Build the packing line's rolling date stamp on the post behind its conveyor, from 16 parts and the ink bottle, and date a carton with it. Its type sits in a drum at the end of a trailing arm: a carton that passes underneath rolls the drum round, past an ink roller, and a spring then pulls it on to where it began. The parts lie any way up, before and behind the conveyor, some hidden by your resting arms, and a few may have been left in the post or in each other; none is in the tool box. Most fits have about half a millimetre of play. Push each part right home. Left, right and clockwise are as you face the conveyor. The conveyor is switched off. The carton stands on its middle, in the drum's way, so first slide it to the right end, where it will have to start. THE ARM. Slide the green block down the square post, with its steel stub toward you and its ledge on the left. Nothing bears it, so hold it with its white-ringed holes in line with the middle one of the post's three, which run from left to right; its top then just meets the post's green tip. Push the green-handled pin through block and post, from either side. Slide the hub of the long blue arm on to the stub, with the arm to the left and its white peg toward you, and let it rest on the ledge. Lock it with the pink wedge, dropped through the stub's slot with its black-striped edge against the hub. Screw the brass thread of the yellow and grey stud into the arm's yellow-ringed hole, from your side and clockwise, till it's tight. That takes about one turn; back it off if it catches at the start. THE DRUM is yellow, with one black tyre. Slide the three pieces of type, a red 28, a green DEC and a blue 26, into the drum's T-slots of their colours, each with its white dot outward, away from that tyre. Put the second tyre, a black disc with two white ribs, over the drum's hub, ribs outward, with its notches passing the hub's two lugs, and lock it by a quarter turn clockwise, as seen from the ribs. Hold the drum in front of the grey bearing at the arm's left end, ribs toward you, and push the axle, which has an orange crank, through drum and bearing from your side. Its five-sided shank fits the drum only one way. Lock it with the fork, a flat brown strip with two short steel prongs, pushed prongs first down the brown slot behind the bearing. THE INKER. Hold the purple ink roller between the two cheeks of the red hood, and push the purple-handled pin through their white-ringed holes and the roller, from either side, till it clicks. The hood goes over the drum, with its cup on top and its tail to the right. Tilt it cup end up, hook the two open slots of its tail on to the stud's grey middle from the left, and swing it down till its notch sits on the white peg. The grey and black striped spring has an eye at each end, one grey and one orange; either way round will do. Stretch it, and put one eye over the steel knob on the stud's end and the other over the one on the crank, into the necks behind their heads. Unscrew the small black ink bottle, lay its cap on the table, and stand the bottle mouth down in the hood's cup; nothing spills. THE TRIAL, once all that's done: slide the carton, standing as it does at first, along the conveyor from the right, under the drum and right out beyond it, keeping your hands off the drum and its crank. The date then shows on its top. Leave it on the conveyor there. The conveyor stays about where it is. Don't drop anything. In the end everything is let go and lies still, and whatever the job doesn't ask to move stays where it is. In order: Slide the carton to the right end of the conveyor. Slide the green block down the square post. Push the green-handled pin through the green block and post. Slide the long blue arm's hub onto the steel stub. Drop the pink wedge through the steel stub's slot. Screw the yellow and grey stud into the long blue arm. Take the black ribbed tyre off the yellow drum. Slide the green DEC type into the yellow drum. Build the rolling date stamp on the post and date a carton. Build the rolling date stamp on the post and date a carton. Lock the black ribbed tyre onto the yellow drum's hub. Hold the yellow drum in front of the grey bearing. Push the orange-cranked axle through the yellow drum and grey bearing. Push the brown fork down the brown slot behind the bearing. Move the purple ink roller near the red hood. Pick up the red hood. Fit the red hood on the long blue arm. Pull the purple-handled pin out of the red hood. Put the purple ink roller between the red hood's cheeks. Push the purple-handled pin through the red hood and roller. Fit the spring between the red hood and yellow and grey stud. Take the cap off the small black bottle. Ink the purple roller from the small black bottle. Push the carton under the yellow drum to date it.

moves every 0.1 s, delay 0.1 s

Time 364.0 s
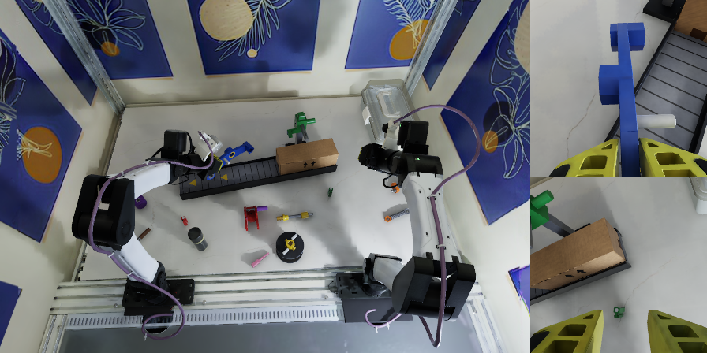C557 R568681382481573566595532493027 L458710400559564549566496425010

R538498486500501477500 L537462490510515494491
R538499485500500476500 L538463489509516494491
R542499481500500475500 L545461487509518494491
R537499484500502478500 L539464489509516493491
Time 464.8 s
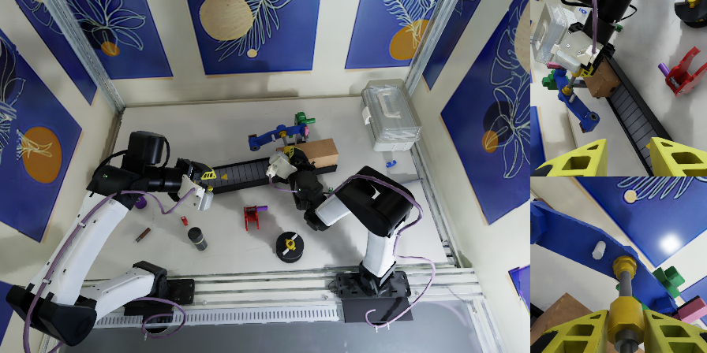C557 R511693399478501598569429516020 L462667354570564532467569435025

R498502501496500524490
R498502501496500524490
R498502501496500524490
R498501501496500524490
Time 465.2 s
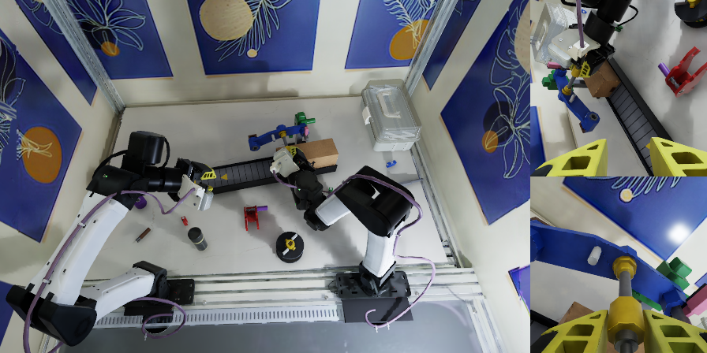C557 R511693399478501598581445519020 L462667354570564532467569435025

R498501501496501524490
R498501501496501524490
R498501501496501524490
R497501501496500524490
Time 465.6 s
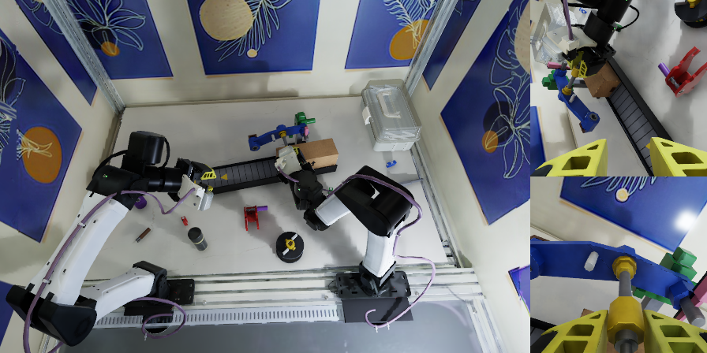C557 R511693399478501598590462521020 L462667354570564532467569435025

R497501501496500524490
R497501501496500524490
R497501501496500524490
R497501500496500524490
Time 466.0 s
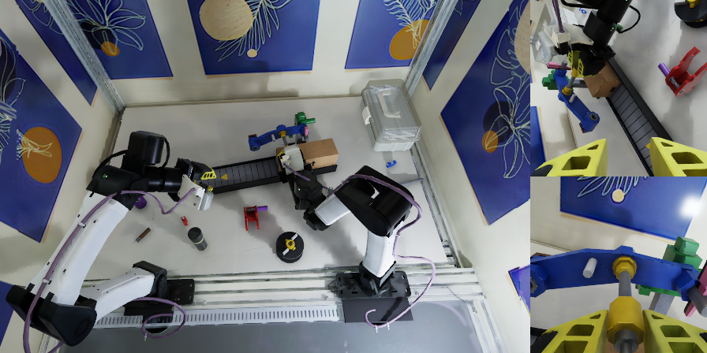C557 R511693399478501597596482522020 L462667354570564532467569435025

R497501500496501524490
R497501500496501523490
R497501500496500524490
R497501500496500524490
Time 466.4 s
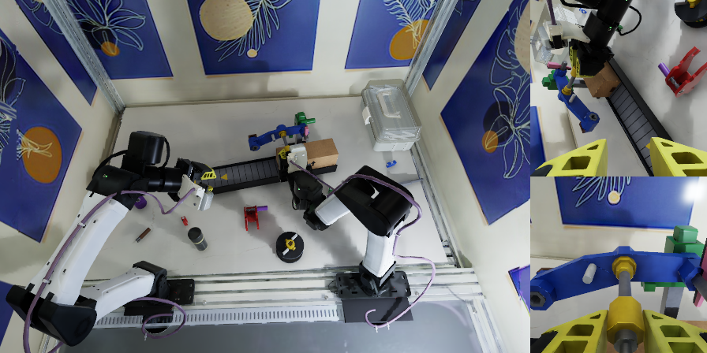C557 R511693399478501597597502522020 L462667354570564532467569435025

R497501500496500524490
R497501500496500524490
R497501500496500524490
R497501500495500524490
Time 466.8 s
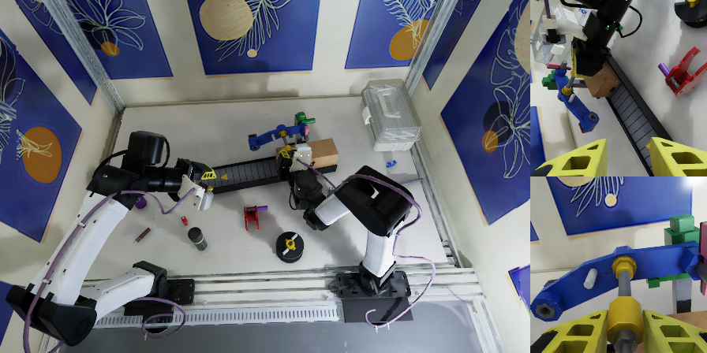C557 R511693399477501597595520522020 L462667354570564532467569435025

R497502500495501525490
R500500500500500500490
R500500500500500500490
hold
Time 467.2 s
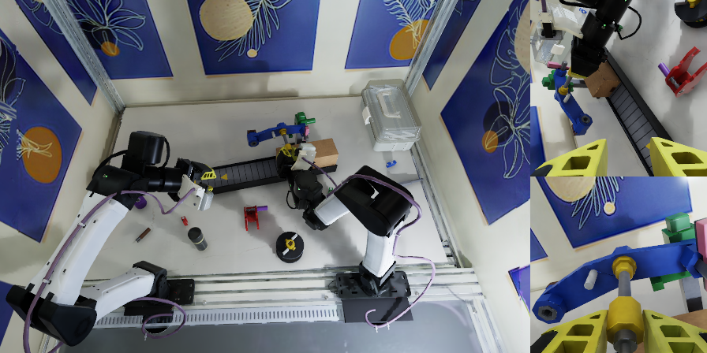C557 R511691400478499598592532521020 L462667354570564532467569435025

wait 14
R500502500500500498490
R500504500501500495490
R500505500501500493490
R499507500502500490490
R499507500502500491514
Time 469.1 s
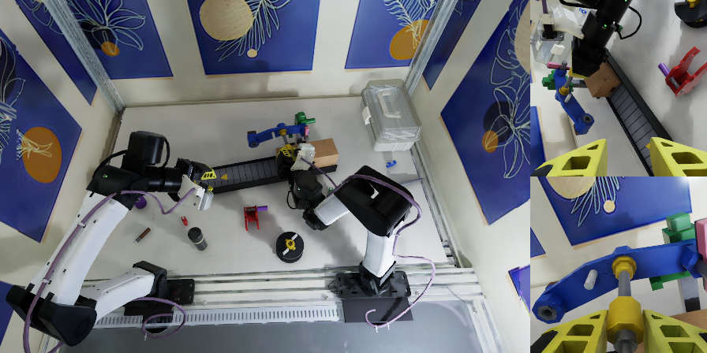C557 R511692400478499598593530521020 L462667354570564532467569435025

R499506500502500493512
R500504500501500494509
R501505500501501494500
R501506500500501494500
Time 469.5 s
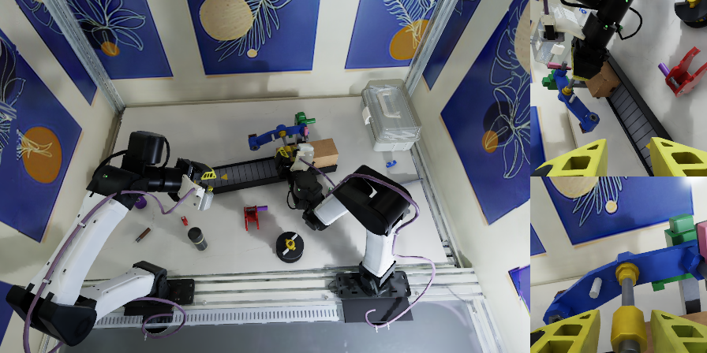C557 R510692400477498597593528522031 L462667354570564532467569435025

R501506500500501494500
R502507488500500494500
R504506477500500496500
R506507463497499495500
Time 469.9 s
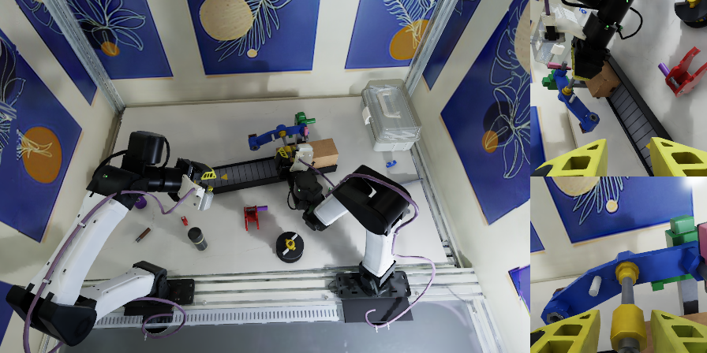C557 R510693398477499597594524523031 L462667354570564532467569435025

R507502456495498496500
R507494461491498494540
R506496468486497491540
R504509473480496486540
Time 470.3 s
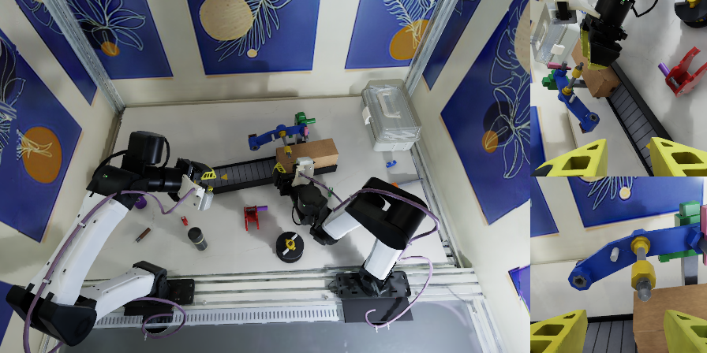C557 R510692386470503595593521529059 L462667354570564532467569435025

R503525473475495482523
R500535473472493479514
R497533472472492480500
R499528468473492481500
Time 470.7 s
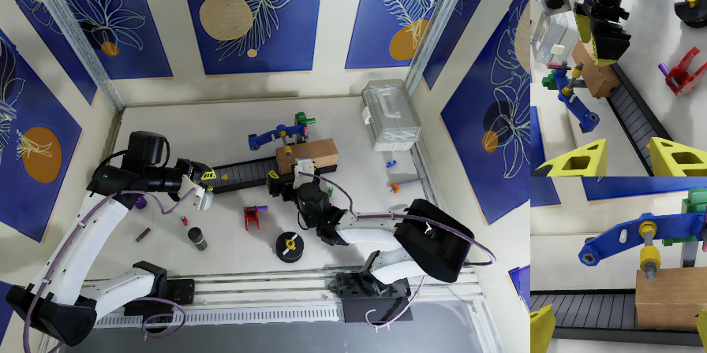C557 R510692379466523591594514531092 L462667354570564532467569435025

R502525465473491482500
R505523463474492482500
R508520462474492482500
R509519460474492482500
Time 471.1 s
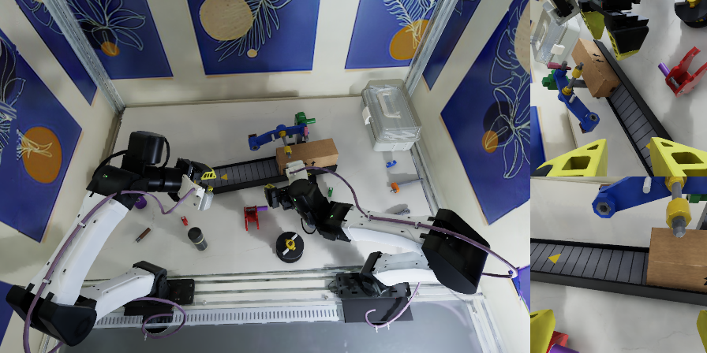C557 R507697371463547580592506539092 L462667354570564532467569435025

R511517460474492482500
R512515459475493483500
R512513459475493483500
R512514458475493482500
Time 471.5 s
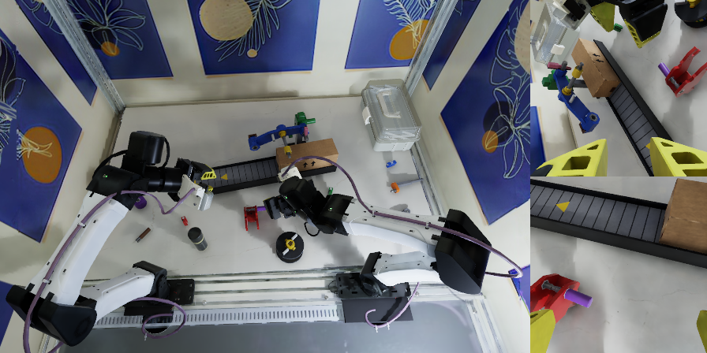C557 R507700362464568564588502548092 L462667354570564532467569435025

R513515459475493481500
R515517458475493480500
R517515457475493480500
R517512457475493480500
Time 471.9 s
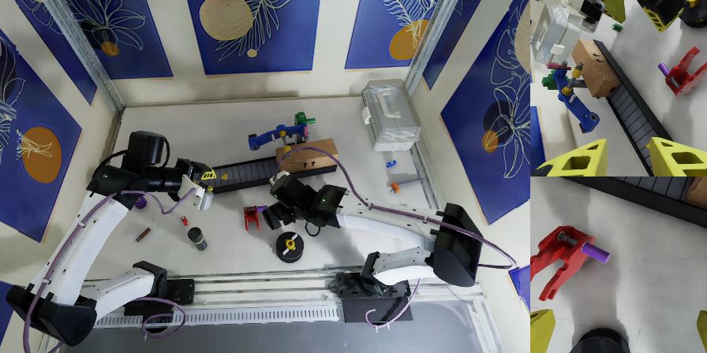C557 R507702352470584545583500556092 L462667354570564532467569435025

R517510457475493481500
R518508466481496484500
R519507467482496485500
R518505469483496485500
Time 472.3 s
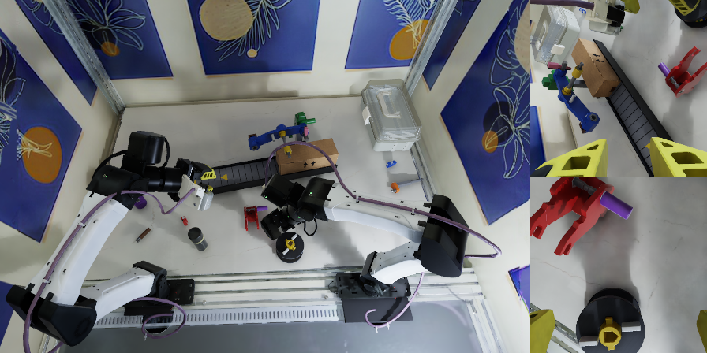C557 R507704344478594526578501562092 L462667354570564532467569435025

R515503470484495486500
R515502476487496488500
R516502477489497488500
R517501479490497488500
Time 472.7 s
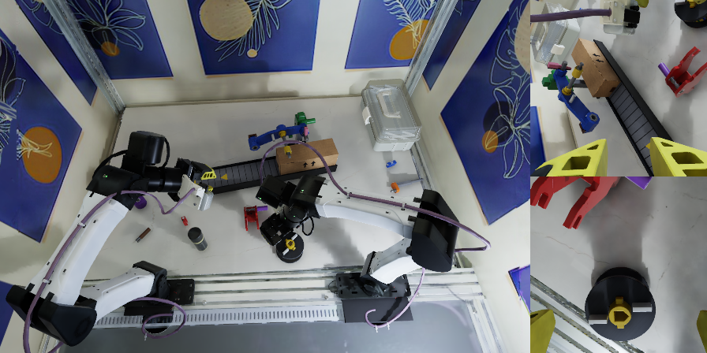C557 R507706339484598515576502565092 L462667354570564532467569435025

R515500479490496488500
R516500479489496488500
R516500479489496488500
R516500480490496489500
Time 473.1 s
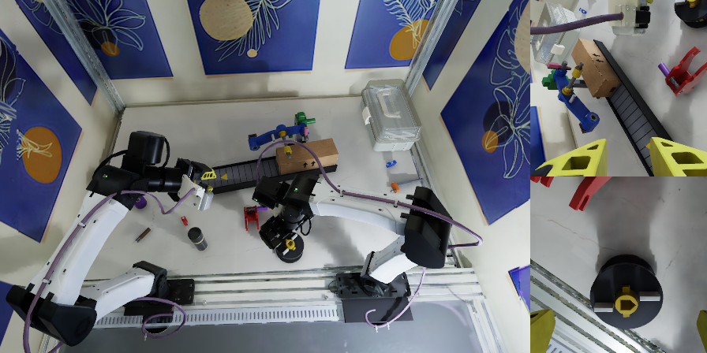C557 R507706336489599508574503567092 L462667354570564532467569435025

R516499482492497490500
R516498485494498491500
R516497488495498492500
R516497489496499492500
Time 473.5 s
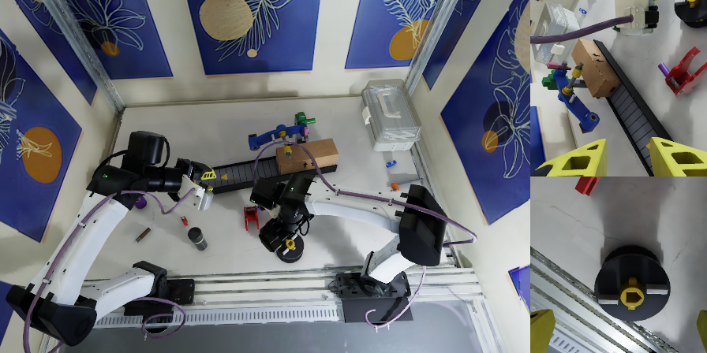C557 R507707334491600504573504568092 L462667354570564532467569435025

R516497490496499492500
R516497490496499492500
R515497491497499493500
R513499492497499494500
